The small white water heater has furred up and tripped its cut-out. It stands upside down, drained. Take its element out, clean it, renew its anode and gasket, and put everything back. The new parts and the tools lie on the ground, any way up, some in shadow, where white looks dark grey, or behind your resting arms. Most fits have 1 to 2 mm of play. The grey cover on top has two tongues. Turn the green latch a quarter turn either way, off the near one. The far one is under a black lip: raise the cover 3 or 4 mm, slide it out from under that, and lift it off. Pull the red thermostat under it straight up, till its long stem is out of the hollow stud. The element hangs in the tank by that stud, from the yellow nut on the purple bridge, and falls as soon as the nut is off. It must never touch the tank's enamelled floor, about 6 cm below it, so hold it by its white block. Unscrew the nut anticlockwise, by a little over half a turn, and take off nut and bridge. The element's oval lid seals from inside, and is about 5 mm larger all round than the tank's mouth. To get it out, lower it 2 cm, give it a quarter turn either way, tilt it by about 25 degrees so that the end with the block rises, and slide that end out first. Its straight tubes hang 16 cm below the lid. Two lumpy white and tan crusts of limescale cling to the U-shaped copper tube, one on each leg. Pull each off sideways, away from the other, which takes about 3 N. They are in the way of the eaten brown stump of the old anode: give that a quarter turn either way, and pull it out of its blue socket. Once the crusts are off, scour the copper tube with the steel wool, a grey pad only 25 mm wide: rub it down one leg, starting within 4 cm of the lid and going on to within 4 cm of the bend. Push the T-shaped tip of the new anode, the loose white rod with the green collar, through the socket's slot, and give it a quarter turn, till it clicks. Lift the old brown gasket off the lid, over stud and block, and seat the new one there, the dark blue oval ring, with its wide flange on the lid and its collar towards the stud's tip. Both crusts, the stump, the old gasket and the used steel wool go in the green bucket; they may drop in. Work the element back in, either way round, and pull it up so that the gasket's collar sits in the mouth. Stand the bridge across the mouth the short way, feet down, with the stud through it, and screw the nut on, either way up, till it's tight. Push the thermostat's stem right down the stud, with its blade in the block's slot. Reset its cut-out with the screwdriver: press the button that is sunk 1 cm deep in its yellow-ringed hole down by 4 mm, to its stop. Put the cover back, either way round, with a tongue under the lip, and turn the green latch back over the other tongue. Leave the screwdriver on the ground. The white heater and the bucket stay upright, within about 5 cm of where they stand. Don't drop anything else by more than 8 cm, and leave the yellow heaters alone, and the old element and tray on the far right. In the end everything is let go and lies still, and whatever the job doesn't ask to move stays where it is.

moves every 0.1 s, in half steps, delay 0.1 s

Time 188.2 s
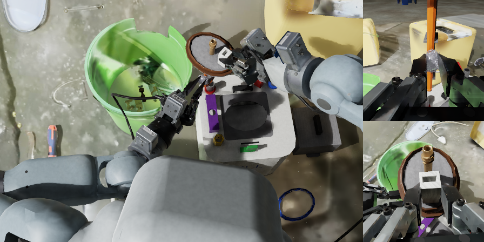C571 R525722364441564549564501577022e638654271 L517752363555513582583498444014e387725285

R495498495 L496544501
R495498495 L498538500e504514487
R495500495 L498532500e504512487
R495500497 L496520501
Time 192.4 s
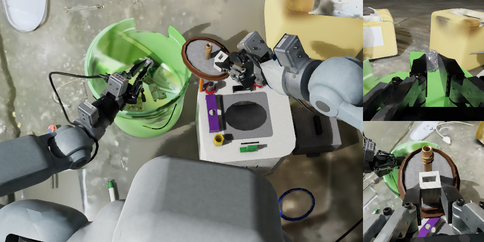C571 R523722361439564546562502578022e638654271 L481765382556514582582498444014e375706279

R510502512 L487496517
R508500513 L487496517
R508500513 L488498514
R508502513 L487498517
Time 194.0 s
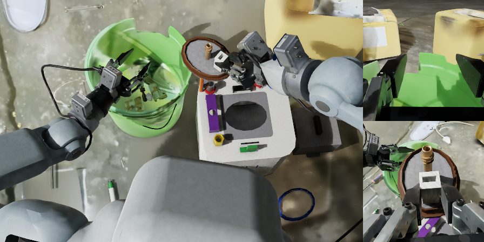C571 R523722361439564546562502578022e638654271 L478766387556514582583498444060e374705279

R508500513
R508500513
R510500512
R508500513
R508502513
R508502513
R508500513
R510500512
R510500512
R508500513
R508500513
R508500513 L481504477492496501500
R508500513 L464506452486492503500
R510500512 L475508454488494502500
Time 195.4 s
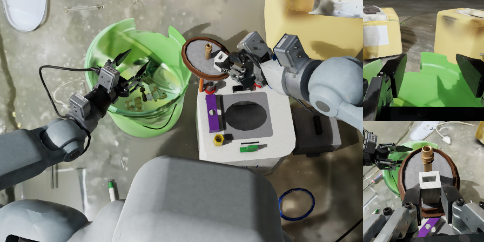C571 R523722362439564547563502578022e638654271 L473765384553518583585497447060e373700278

R508502509 L480512447484494503500
R505502505 L468514441482490503500
R505502505 L464514429480490504500
R505502505 L483512452486496501500
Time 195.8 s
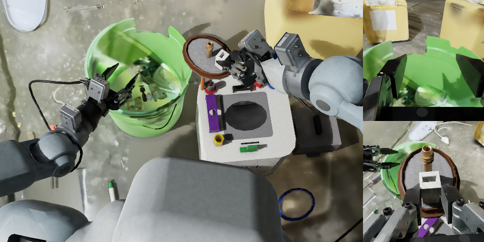C571 R523722362440564547563502578022e638654271 L467767373547528584588493453060e370690274

R503500504 L483512454486496501500
R502500502 L471518444480490504500
L465522431476488504500
L485514454486494503500
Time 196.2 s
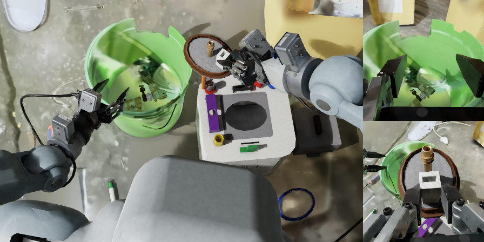C571 R524722363440564548563501578022e638654271 L461769364541539582591490460060e369681273

L484520456486494503478
L474530446480490502478
L470536438476488502484
L477542443476490504500
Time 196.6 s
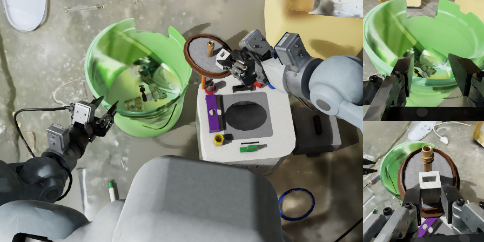C571 R524722363440564548563501578022e638654271 L457773356536548580593487466040e369675272

L479552445476490504500
L480552449478488504500
L485556452478488502500
L491562453476490502500
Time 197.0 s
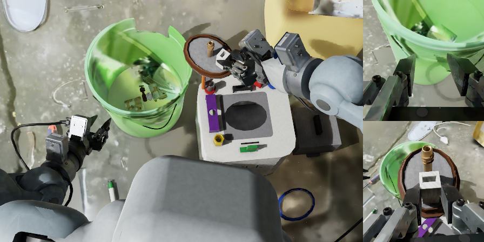C571 R524722363440564548563501578022e638654271 L452784346527562574596485477038e369674272

L489564455476490502500
L492566457476488502500
L494568458476488504500
L497566460478490504500
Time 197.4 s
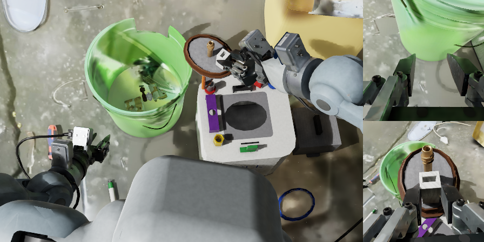C571 R524722363440564548563501578022e638654271 L450797337520574564598485488038e369681272

L497566462478488504500
L496568458476488504500
L501560463478490502500
L498558466478488504500
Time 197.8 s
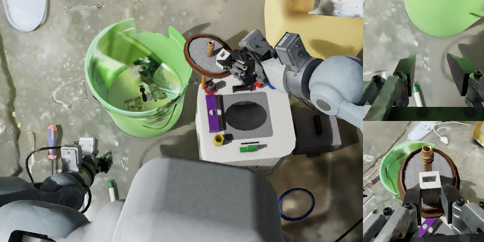C571 R524722363440564548563501577022e638654271 L450809329513584552599486498038e370691273

L496562466477486506500e510560490
L499554472480490504500e510556488
L496556468480488504500
L493564461477486506500
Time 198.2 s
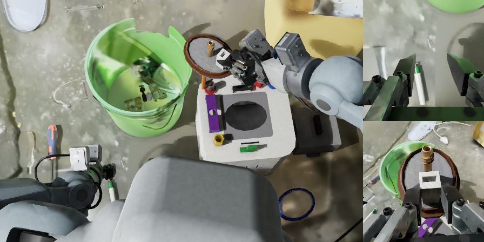C571 R524722363440564548563501577022e638654271 L449820323506592540599490508038e372701272

L497560464478488504500
L495552472482490503500
L494546477485492505500
L498542478487492505500
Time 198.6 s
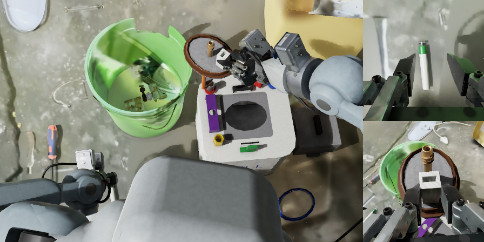C571 R524722363440564548563501577022e638654271 L449831315501597526598494517038e375710272

L499534482489494504500
L497526486492496501500
L498520490494496501500
L500520488494496501500
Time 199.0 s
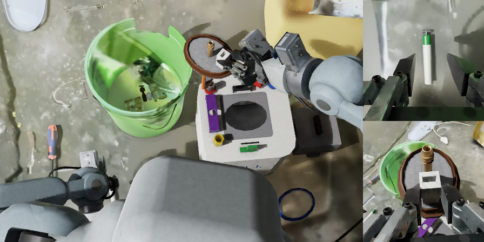C571 R524722363440564548563501577022e638654271 L448836312499598520598497520038e377714272

L502518487494498501500
L498516490494498501500
L498514490494498501500
L500514490494498503500
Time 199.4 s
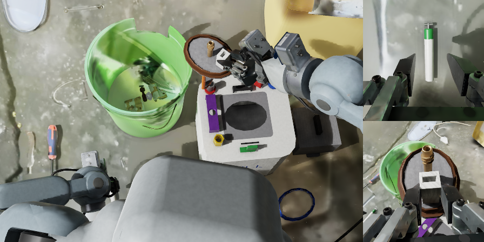C571 R524722363440564548563501577022e638654271 L449839310498599516598498522038e378717272

L500514492
L501508496
L499504496
L501504496
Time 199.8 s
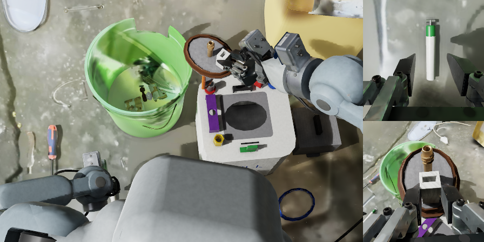C571 R524722363440564548563501577022e638654271 L449841309497599515597500523038e379719272

L501504496
L499502496
L500502498
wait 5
L500526502500498500500
L501550506
L497558507500496500500
L495550507
L495536507
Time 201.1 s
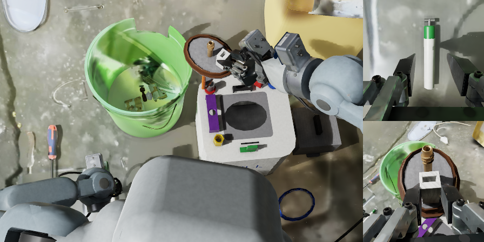C571 R524722363440564548563501577022e638654271 L449850311497599515597499524038e382724272

L497530505
L499524504
L499522504
L499512504
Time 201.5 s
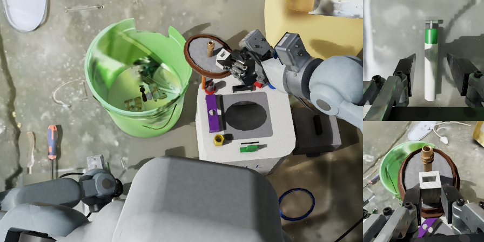C571 R524722363440564548563501577022e638654271 L449855311497599515597499525038e384727272

L498512502
L500512502
L500516502
L499516504
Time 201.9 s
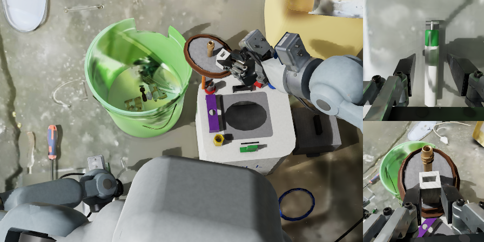C571 R524722363440564548563501577022e638654271 L449857312497599515597499525038e385728272

L498512502
L498504502500500500462
L500500502500500500462
L500500502500500500474
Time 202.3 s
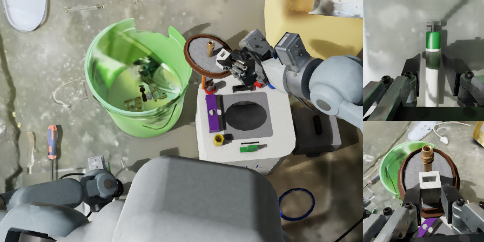C571 R524722363440564548563501577022e638654271 L449859312497599515597499525017e385729272

L502500500500500500484
L502500500500500500484
L500500500500500500484
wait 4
L503468504
L505436505
L528416521517508495490
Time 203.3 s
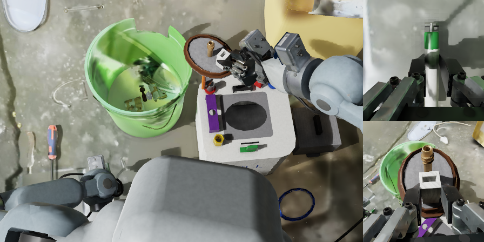C571 R524722363440564548563501577022e638654271 L448854312496599514597500525017e384726272

L547416534531516492490
L557418522531518490490
L556420518529516491490
L553418525531516490490
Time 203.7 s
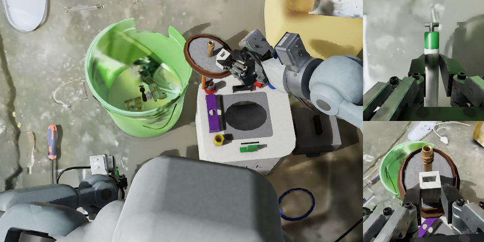C571 R524722363440564548563501577022e638654271 L457837320504593537599491513017e380720271

L551418523531518490490e486480480
L545420522531518490490e486478480
L541422523531516490490
L540422527531516490490
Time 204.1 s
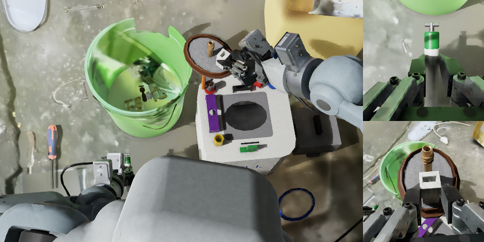C571 R524722363440564548563501577022e638654271 L466823326514583555599484499017e377717269

L541424523529516491490
L539422523529516491490
L541420523530518488490
L541418521530518488490
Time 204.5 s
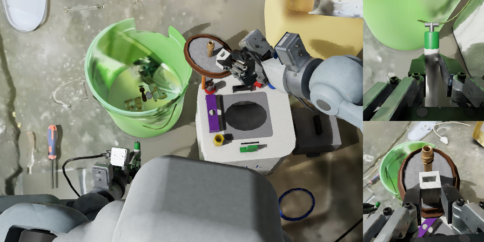C571 R524722363440564548563501577022e638654271 L475804334529564571596479480017e375712268

L538420519531516490490
L541418521531516490490
L543420520531516492490
L541420525531514492490e500506488
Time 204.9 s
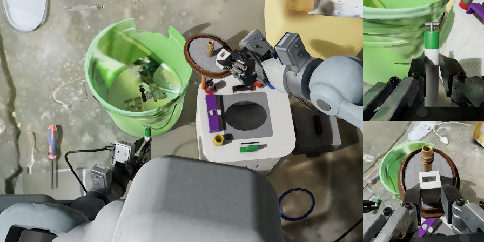C571 R524722363440564548563501577022e638654271 L484787339542544580591480464017e374709268

L542420527533512492490e504512487
L539420533535510491490
L535426536533510492490
L532426541535510491490
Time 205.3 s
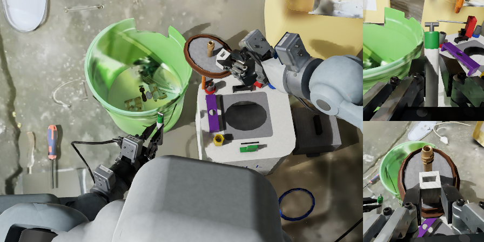C571 R524722363440564548563501577022e638654271 L492771344551522583586485451017e375712267

L531424543537510491490
L529428543535510491490
L525428544535510491490
L520436539531510492490e512524498
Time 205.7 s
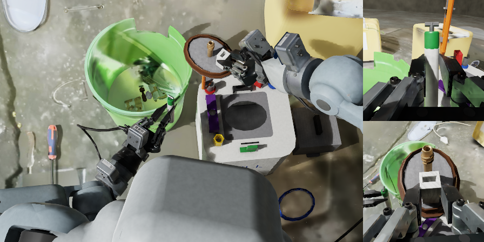C571 R524722363440564548563501577022e638654271 L499755352558497581581493442017e377716268

L516448532525508493490e511522494
L504472520513504495490
L499492506
L499498504
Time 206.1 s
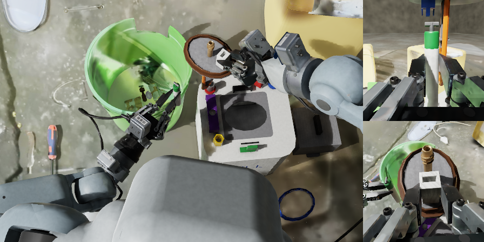C571 R524722363440564548563501577022e638654271 L501749355562487578578497438017e379719269

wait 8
L514498518
L527496534
L533492545502502502490
L534492549
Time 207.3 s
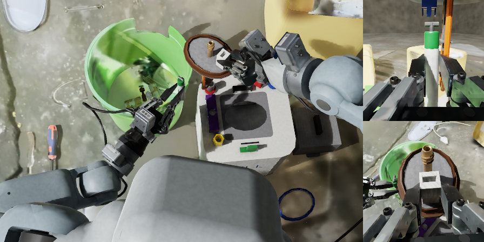C571 R524722363440564548563501577022e638654271 L506749361562487577578497437017e382723270

L532494551504502501490e531542512
L533494547e532544510
L516500532
L515496526
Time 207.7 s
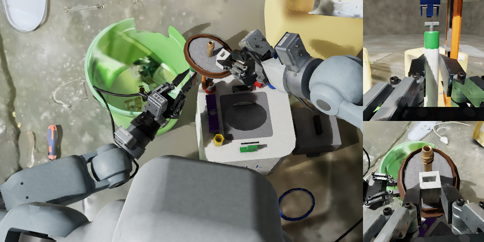C571 R524722363440564548563501577022e638654271 L512747369563485576577498436017e386730273

L517500527500502500490
L514498520
L502490510
L500482500
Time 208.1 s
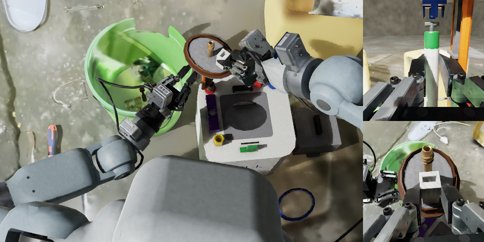C571 R524722363440564548563501577022e638654271 L514747373563485576576498436017e388732275

L500476500
L500482500
L500486500
L500486500
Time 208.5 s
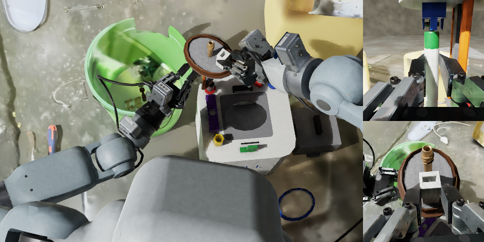C571 R524722363440564548563501577022e638654271 L514743373564485576576498435017e388731275

L498484500
L498484500
L498490500
L498494500
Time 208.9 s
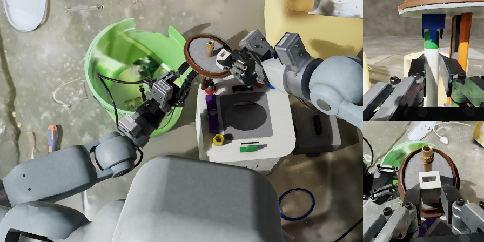C571 R524722363440564548563501577022e638654271 L514741373564485576576498435017e387730276

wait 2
L498496500
L498492500
L500492500
Re494480499 L500490500
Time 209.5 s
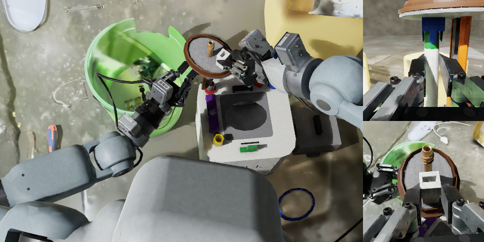C571 R524722363440564548563501577022e638653271 L514740373564486576576498435017e386729276

R503500507500486500490e493480503 L500492500502514500490
R508502513500470500490 L500494498502530500490
R512502520498464500490 L498494500504536501490
R510504522498464500490 L498496502504536501490
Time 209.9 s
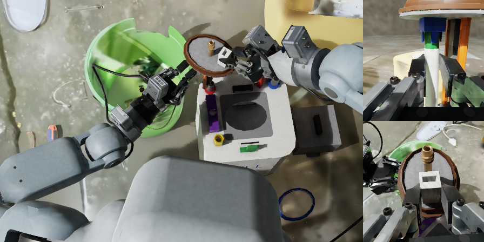C571 R525721364432564536548501588022e636651273 L514740372576485564564497423017e384724279

R509504525498466500490 L498496502504536499490
R509504525498466500490 L498498502504536499490
R507504525500464500490 L498498502502536502490
R505506526500464500490 L498498502502536502490e516512521
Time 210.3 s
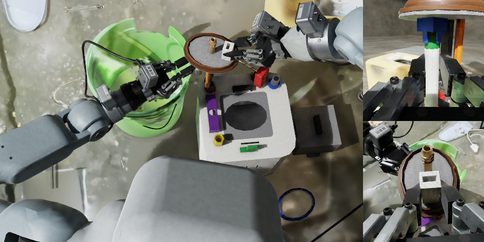C571 R526721368425564517523502597022e632650281 L514740371590484541541498409017e383721283

R504506520498480500490 L499498504502520500490e514518510
R502504520500484500490 L498496509502516498490
R503504516500478500490 L500498500502524498490
R502504520500478500490e474518546 L499498506502522500490
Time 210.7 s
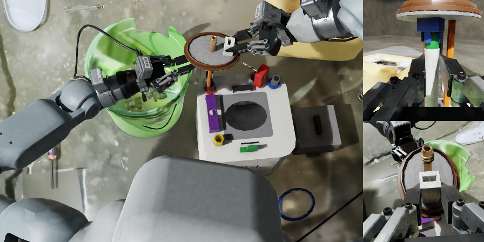C571 R526721370423563503506502600022e627651290 L514740371596484524524498403017e386723287

R502504520500480500490e472520546 L499498506500520500490
R500504520498478500490 L499498504500524500490
R500506522500476498490 L499500506502524500490
R501506518500488498490 L500500508502512500490
